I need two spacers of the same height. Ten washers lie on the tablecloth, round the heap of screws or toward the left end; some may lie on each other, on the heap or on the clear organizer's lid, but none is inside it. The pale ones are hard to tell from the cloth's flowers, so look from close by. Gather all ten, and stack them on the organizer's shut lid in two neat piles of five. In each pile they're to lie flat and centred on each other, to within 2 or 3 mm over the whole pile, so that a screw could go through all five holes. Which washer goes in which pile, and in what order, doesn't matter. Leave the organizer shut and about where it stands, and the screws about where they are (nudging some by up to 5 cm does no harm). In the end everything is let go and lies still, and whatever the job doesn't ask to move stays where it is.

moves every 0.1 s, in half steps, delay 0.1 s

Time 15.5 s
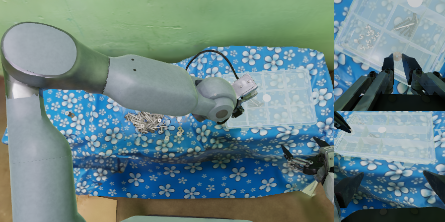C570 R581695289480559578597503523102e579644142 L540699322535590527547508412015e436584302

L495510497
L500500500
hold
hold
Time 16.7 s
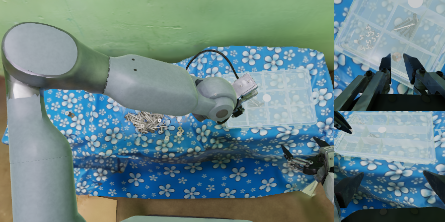C570 R581695289480559578597503523102e579644142 L540699322535590527548508412022e436583302

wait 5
L500490498500500500505
L499478496500500500505
L477466497500504500500
L455458499500506498500
L437468503500506498500
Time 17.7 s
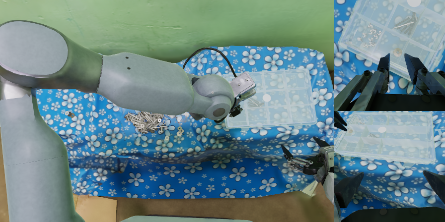C570 R581695289480559578597503523102e579644142 L536695322535590526546508412026e433580300

L433482500500508500500
L434490498498508500500e453458473
L434492498498506500500e459452470
L429492505502506502500
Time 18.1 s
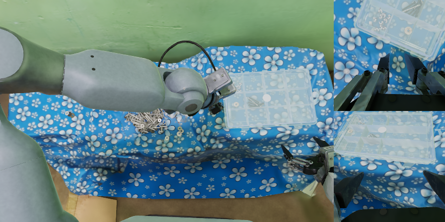C570 R581695289480559578597503523102e579644142 L523692322536590523541507409026e420574296

L431496500500506500500
L432496498498506500500e458466466
L431498500498506500500e466460464
L431496504500506502500
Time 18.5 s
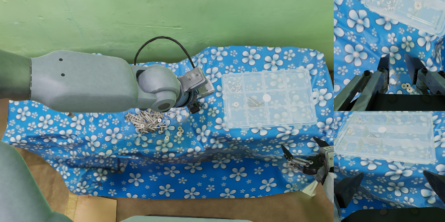C570 R581695289480559578597503523102e579644142 L509691322537590521537507407026e410569289

L429498503500506500500
L431496500500508500500
L433498500498506500500e465476462
L434496500498506500500e472474463
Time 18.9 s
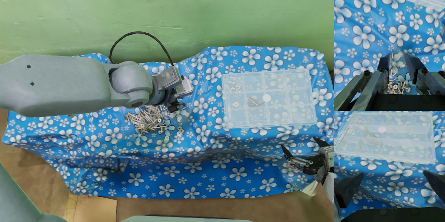C570 R581695289480559578597503523102e579644142 L494691323537591519532507405026e401565282

L429496503500506500500
L431496504500504500500
L433498502498504500500
L433496504500506500500
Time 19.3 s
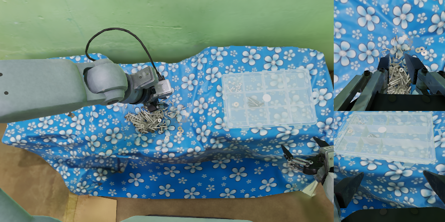C570 R581695289480559578597503523102e579644142 L480691322538591516527506404026e394562274

L434496506500506500500
L434496506500506498500
L430496509500506498500
L430496507500504500500
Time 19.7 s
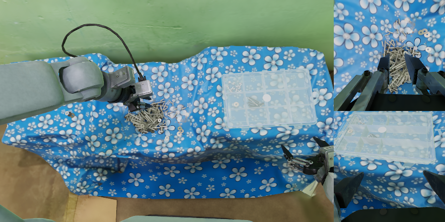C570 R581695289480559578597503523102e579644142 L466691322539591513522505402026e386562267

L432496508500504500500
L432496506500506500500
L432496508500506500500e468514464
L432496508500504500500e466518464
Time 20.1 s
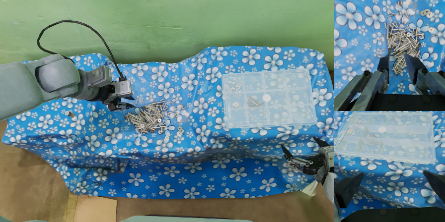C570 R581695289480559578597503523102e579644142 L451692323539592510517504401026e381563260

L430496509500504500500
L432496508500506500500
L432496508500506500500
L428496509500506500500
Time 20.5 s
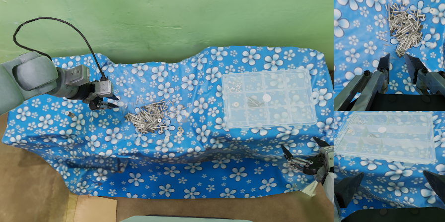C570 R581695289480559578597503523102e579644142 L437692323539592507512503401026e376566254

L430496509502504500500
L430496509502504500500e478520474
L430496507500506500500
L433496510500506500500
